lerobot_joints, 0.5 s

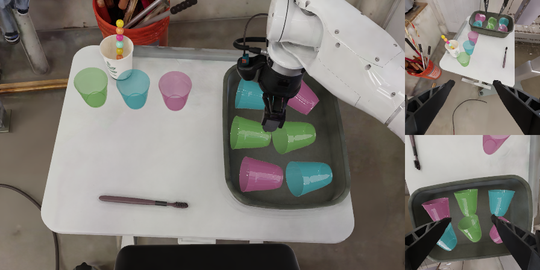R joints -13 -54 11 -78 -11 48 89, 486 -146 112, 1 5 -100, 99 -15 0, 84. L joints 13 -27 -21 -58 -25 10 -89, 485 371 225, 15 -54 -83, -96 -27 0, 84. Camera -3 8 858, 50 -2 -87, 0 -100 3
{"right_j1.pos": -13.4, "right_j2.pos": -53.8, "right_j3.pos": 11.4, "right_j4.pos": -78.2, "right_j5.pos": -10.5, "right_j6.pos": 48.1, "right_j7.pos": 89.2, "right_grip.pos": 99, "left_j1.pos": 12.8, "left_j2.pos": -26.7, "left_j3.pos": -21.1, "left_j4.pos": -58.2, "left_j5.pos": -25.4, "left_j6.pos": 9.7, "left_j7.pos": -89.4, "left_grip.pos": 100}

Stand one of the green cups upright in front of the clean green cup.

{"right_j1.pos": -3.3, "right_j2.pos": -68.2, "right_j3.pos": -7.3, "right_j4.pos": -73.1, "right_j5.pos": -7.8, "right_j6.pos": 51.1, "right_j7.pos": 89.4, "right_grip.pos": 99, "left_j1.pos": 12.8, "left_j2.pos": -26.7, "left_j3.pos": -21.1, "left_j4.pos": -58.2, "left_j5.pos": -25.4, "left_j6.pos": 9.7, "left_j7.pos": -89.4, "left_grip.pos": 100}
